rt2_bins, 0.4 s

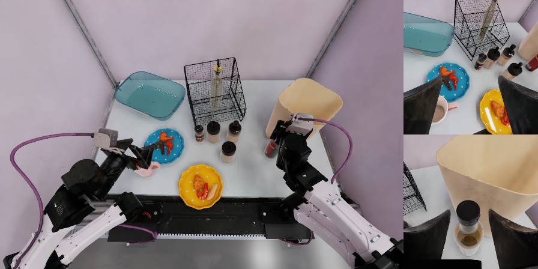R 277 -295 231, 94 -33 -9, -33 -94 2, 59. L 167 224 310, 93 -36 -10, -34 -92 19, 86. Camera -124 8 849, 51 3 -86, 1 -100 -3

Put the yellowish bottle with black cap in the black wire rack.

0 128 127 128 128 128 127 89 128 128 128 128 128 128 0
